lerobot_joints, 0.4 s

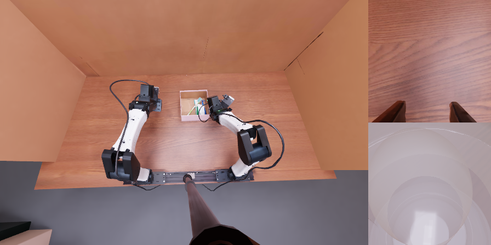R joints 17 106 61 -13 42 47, 430 -238 85, 57 -53 -63, -68 -73 0, 66. L joints -8 95 77 -41 0 0, 417 194 168, 51 -7 -86, -14 -99 0, 30. Camera 36 39 894, 33 -1 -94, -3 -100 0
{"right_j1.pos": 17.1, "right_j2.pos": 105.8, "right_j3.pos": 61.0, "right_j4.pos": -12.9, "right_j5.pos": 41.6, "right_j6.pos": 47.1, "right_grip.pos": 73, "left_j1.pos": -7.6, "left_j2.pos": 95.1, "left_j3.pos": 76.8, "left_j4.pos": -40.6, "left_j5.pos": -0.3, "left_j6.pos": 0.2, "left_grip.pos": 33}

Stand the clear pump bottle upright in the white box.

{"right_j1.pos": 17.1, "right_j2.pos": 105.8, "right_j3.pos": 61.1, "right_j4.pos": -12.9, "right_j5.pos": 41.5, "right_j6.pos": 47.0, "right_grip.pos": 37, "left_j1.pos": -7.6, "left_j2.pos": 95.1, "left_j3.pos": 76.8, "left_j4.pos": -40.6, "left_j5.pos": -0.3, "left_j6.pos": 0.2, "left_grip.pos": 34}
